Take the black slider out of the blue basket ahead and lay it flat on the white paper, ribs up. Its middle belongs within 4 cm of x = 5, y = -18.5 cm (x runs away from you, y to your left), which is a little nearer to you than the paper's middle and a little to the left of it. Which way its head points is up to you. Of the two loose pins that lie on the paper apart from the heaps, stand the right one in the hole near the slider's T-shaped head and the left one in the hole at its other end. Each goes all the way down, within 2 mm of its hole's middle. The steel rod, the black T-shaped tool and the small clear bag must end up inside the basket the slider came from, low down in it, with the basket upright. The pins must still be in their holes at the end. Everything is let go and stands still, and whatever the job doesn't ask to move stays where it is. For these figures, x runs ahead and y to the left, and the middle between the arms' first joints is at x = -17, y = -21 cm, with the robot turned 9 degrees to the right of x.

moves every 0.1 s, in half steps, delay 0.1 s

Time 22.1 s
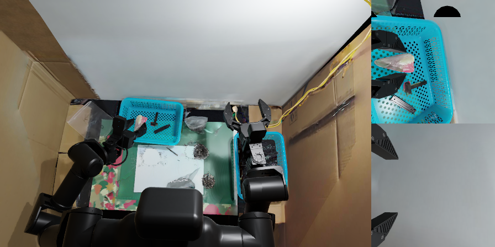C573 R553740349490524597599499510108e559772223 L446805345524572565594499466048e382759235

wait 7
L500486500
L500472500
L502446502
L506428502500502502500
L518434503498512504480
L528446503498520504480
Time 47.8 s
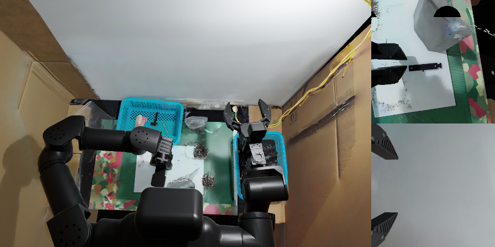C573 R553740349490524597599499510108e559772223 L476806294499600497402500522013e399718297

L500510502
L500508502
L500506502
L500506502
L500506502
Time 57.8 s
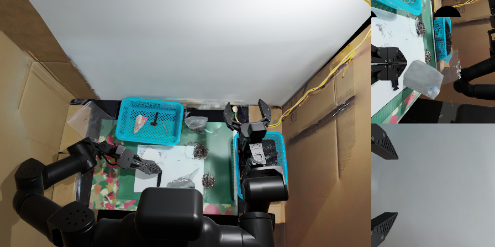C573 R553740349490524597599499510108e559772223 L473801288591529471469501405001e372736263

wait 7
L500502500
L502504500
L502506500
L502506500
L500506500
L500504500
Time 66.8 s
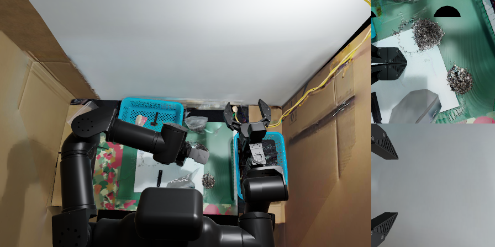C573 R553740349490524597599499510108e559772223 L496808301503600500462501407000e424709305

L498502494
L496488494
L496472494
L500458500
L502456502
L500474502
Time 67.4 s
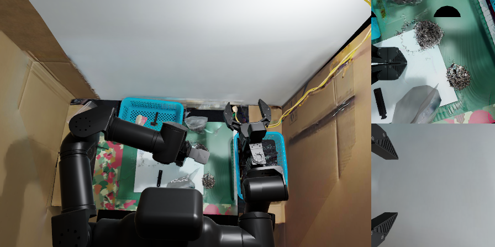C573 R553740349490524597599499510108e559772223 L495803300503600499462500407000e423707305

L500490502e498484500
Le500488500
hold
hold
hold
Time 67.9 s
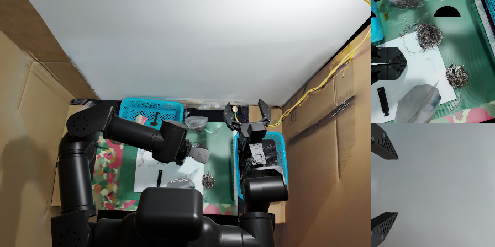C573 R553740349490524597599499510108e559772223 L495801300503600499462500407000e422704305

hold
L496500496496500496500
L492500494492502490500
L480500491485502483500
L471500485479502477500
L465502482477502475500
L465502480475502471500
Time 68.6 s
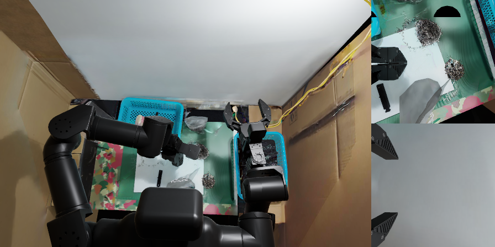C573 R553740349490524597599499510108e559772223 L493800297518597486460494408000e408704302

L467502478474502469500
L469504475476500469500
L473504475478500469500
L473504475478500469500
L473504477478498469500
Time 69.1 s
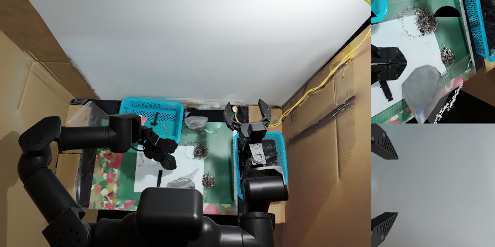C573 R553740349490524597599499510108e559772223 L486800292544583467455488412001e386710290

L473504477478498467500
L475504475480498467500
L473506473482496467500
L475504471484496465500e474548451
L473504471482494465500e482550455
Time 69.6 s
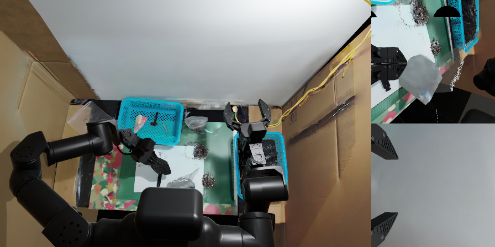C573 R553740349490524597599499510108e559772223 L481798285567559455451489413001e376720279

L471498471486494465500
L466496470488492467500
L463492472495490474500
L463494474499490484500
L469494479501492488500
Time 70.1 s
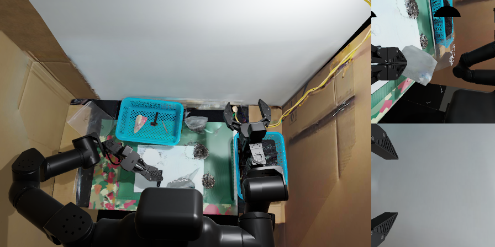C573 R553740349490524597599499510108e559772223 L474796278583533456454496411001e372728269

L481496485500496494500
L489508488502496498500
L493512488504496498500
L491514484502496500500
L492512490
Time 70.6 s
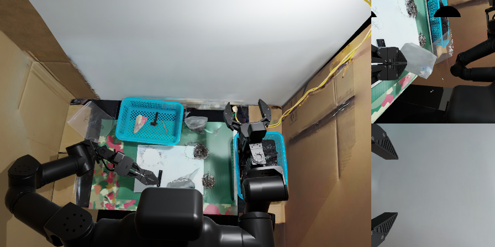C573 R553740349490524597599499510108e559772223 L471796275587529460458500409001e369729265

L498510492
L502512494
L504514494
L504514494
L502508496e502510492
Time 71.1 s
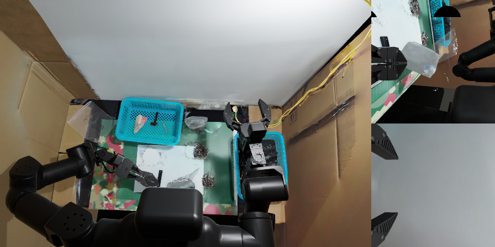C573 R553740349490524597599499510108e559772223 L471799274587530461459500409001e369730264

L500504496e500508492
hold
hold
hold
L498504498
L500506500
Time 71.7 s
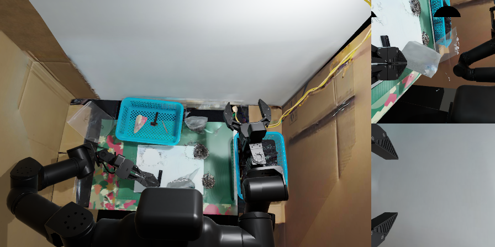C573 R553740349490524597599499510108e559772223 L471800274587530461459500409001e370731263

L502508500
L502506500
L502504500
hold
hold
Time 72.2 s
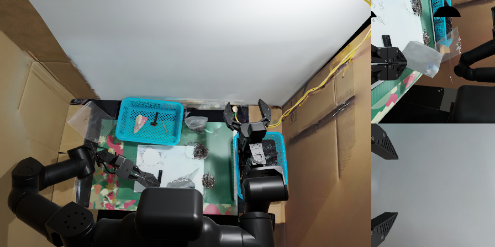C573 R553740349490524597599499510108e559772223 L471801274587530461459500409001e370732264

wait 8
L500500502
hold
hold
hold
hold
hold
L502500500
L504502498
L502504498
L502508498
L500508500
L500506500
